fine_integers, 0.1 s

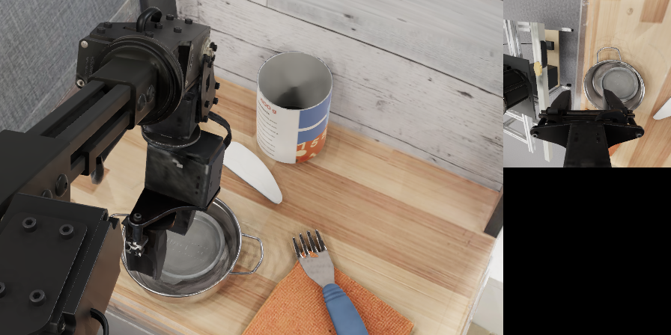R 222 70 77, -36 -4 -93, 92 11 -36, 43. Camera 13 -119 600, 47 26 -84, 48 -88 0
22177,6996,7674,-19012,-21416,3992,4340

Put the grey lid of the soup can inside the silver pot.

22573,7029,10284,-19096,-21536,3891,4548
